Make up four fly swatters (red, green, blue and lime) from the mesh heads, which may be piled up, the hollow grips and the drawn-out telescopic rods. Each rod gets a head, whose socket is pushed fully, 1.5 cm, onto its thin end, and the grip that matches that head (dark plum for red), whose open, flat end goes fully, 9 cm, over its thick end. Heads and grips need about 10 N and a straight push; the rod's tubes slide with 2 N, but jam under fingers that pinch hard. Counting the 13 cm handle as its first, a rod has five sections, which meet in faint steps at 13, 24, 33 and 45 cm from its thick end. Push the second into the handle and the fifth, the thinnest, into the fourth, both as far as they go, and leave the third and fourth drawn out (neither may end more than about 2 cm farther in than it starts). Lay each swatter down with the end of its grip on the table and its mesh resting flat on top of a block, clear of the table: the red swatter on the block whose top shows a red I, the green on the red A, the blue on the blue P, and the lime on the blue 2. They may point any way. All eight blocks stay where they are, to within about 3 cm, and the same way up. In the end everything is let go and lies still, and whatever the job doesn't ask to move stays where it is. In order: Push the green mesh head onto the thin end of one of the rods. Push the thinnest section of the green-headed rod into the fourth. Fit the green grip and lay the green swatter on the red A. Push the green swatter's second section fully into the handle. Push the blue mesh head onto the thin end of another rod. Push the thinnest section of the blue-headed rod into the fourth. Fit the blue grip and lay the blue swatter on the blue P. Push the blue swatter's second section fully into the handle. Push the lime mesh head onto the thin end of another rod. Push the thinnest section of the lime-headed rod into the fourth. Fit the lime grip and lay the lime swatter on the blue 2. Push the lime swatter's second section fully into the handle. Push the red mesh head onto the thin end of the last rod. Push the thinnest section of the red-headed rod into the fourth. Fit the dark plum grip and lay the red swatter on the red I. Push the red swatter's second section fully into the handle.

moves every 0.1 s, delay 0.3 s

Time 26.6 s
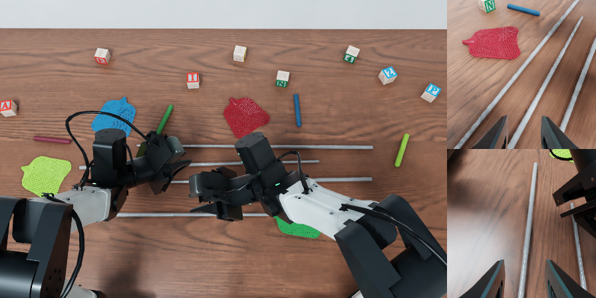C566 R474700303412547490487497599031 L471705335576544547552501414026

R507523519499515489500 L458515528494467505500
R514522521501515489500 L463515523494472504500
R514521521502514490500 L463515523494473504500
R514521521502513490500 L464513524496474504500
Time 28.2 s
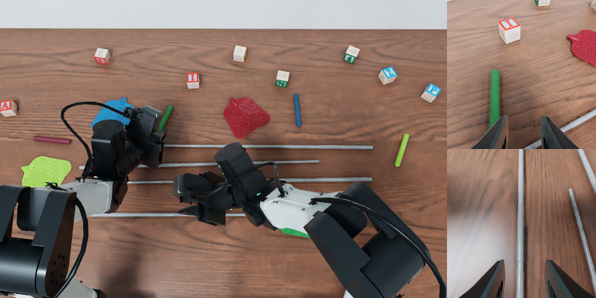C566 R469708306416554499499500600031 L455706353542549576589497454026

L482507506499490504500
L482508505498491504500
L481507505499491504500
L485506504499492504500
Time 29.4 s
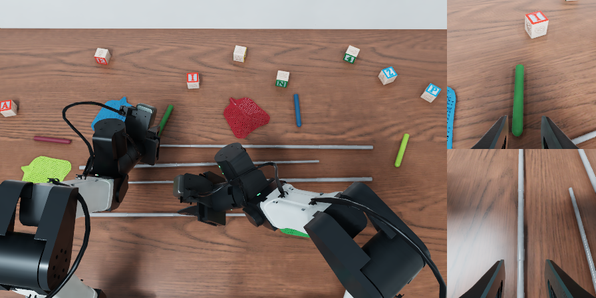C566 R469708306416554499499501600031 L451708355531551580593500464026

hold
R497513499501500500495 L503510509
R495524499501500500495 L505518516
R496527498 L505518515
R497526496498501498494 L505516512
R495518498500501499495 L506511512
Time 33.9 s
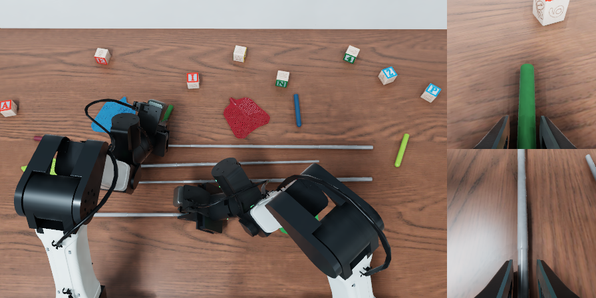C566 R467723305416554500500501600017 L453724366531551580593500464022

R500499501500500500495 L500499500500500500493
R500499501500500500495 L501499500500500500494
R500499501500500500495 L500499500500500500495
R500499501500500500495 L500499500500500500495
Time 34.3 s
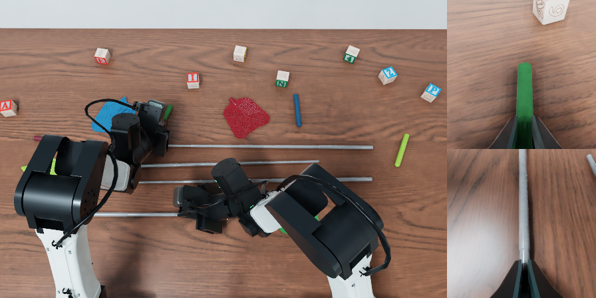C566 R467723305416554500500501600007 L453724366531551580593500464012

R500499501500500500506 L500499500500500500506
R501491502 L499490499
R503483502 L498481497
R509470502501499500500 L496466491
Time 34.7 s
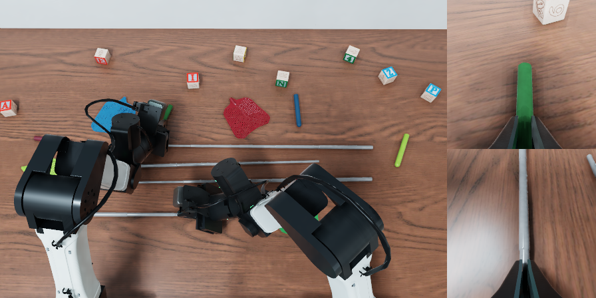C566 R467723305416554500500501600006 L453724366531552580593500464012

R513458504503497501500 L493452487
R518451508505495502500 L494455481504509500500
R519448511508494504500 L495468475503517500500
R525457513509494505500 L495486471501524501500
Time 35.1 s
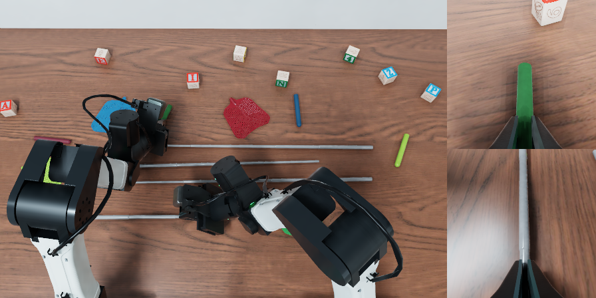C566 R471718303419559495500508600007 L453714364532553579593499463012

R532467513508495506500 L498493468501528501500
R524479510507495505500 L503493476503523501500
R525482509507495505500 L505490476504523501500
R529483509507495505500 L504490473504525501500
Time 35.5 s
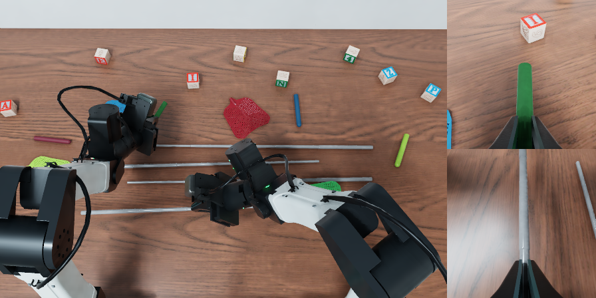C566 R480709306420560494498507600007 L450709359543554572586498450012

R525482511508496506500 L501489479505521500500
R526481513509496506500 L501484482508522500500
R530482511508496505500 L503481481508524500500
R525483511508496505500 L501479487509521500500
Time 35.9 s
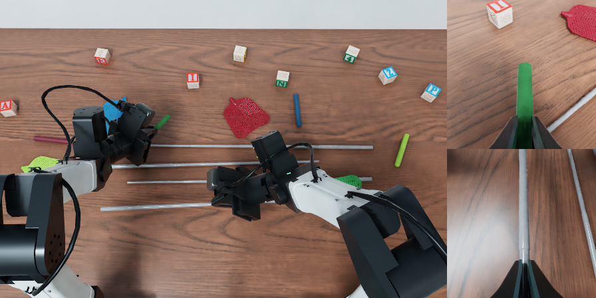C566 R490708308420560494498508600007 L451710352557556560575496434012

R526482512510496506500 L501475490512522499500
R530482512509495506500 L500477487511524499500
R526485511509496505500 L500479490511520499500
R527487513510496505500 L500479491514522499500
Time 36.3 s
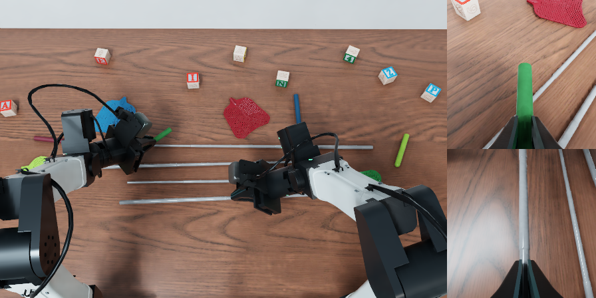C566 R500706310420559493497508600007 L451709345568557546561492421012

R531490511508496504500 L499482486511524498500
R527493510507497504500 L498485489511520498500
R526494511508496504500 L498488492514520498500
R526494509507496504500 L498491489511520498500
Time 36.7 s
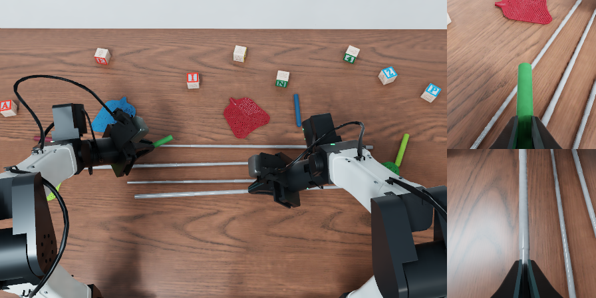C566 R511703313419559493497507600007 L451705339576557531544490411012

R527494511507497504500 L497492490510519498500
R518495509508497503500 L497494498512514498500
R514496507507497503500 L497494499512512498500
R513496505505498503500 L497495496508510498500
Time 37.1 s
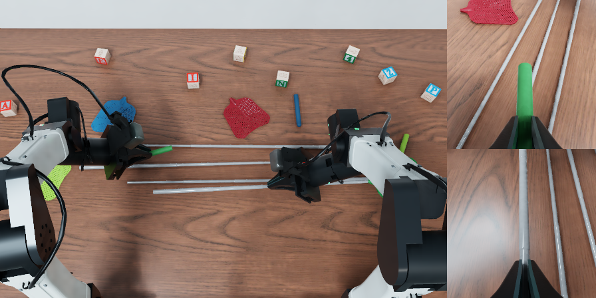C566 R520702315419558494496506600007 L451703335582555517526491404012

R515497506503499502500 L497496496507509497500
R513498505503499502500 L496497498507508497500
R511498505504499502500 L496497499506507497500
R511499504503499501500 L497497499506506497500
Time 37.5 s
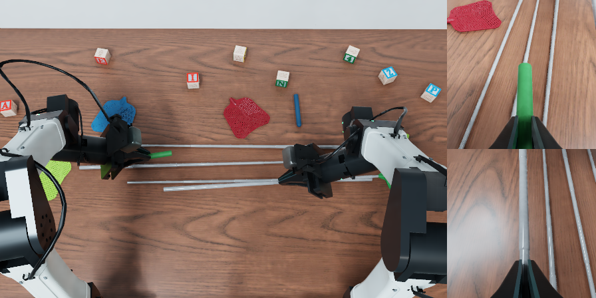C566 R525701317418557494495503600007 L451701333583555510514496401012

R511499503 L497498499505505497500
R511500503 L497498498504504498500
R510501502 L496499499504503498500
R507501502 L496499501504502498500
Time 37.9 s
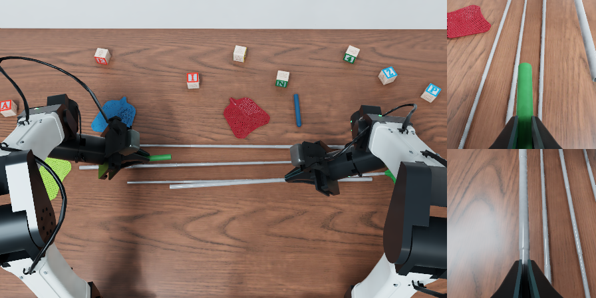C566 R528700318418557494494502600007 L451700331584554504507498400012

R505501501 L496500502503501498500
R503500501 L496501502
R503501500 L496501501
R503501500 L496501501
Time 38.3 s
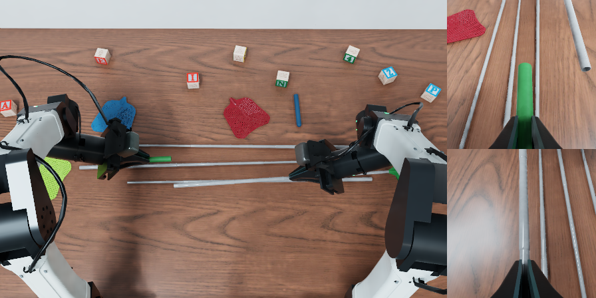C566 R529700319418557494493500600007 L451700331584554503503500400012

R503501500 L497500501
R503501500
hold
hold
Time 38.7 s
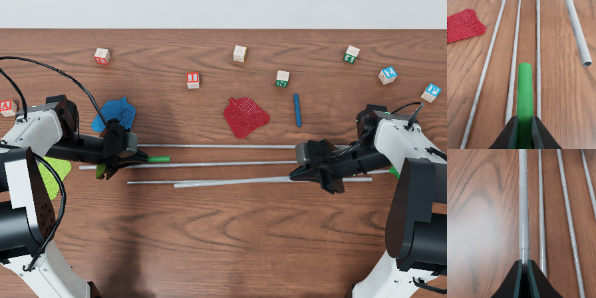C566 R530700319418557495494500600007 L450700331584554503503501400012

hold
hold
hold
hold
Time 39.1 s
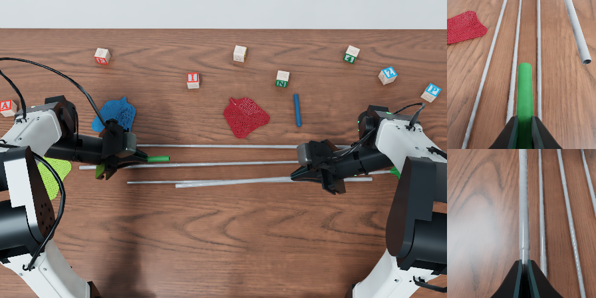C566 R530700319418557495493500600007 L450700331585553504503501400012

L500502490498500500500
L501503480497500500500
L501504473496500500500
L502503470496501501500
L502499475
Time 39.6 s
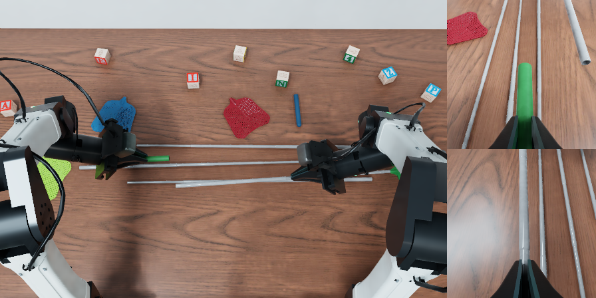C566 R530700319418557495493500600007 L450700330585552503504500400012

L501499482
L500500483500501502500
L500501483
L500501482499501502500
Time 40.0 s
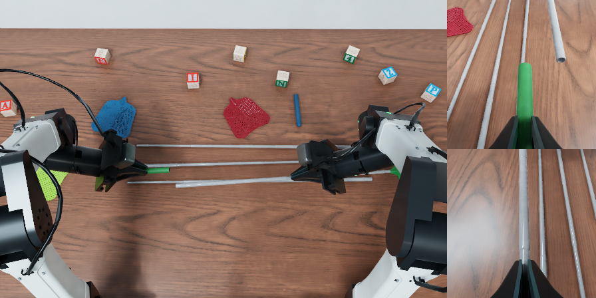C566 R530700319418557495493500600007 L451701324586551501504496400012

L501500482499501503500
L501500482499501503500
L500501482499502503500
L500501485499502503500
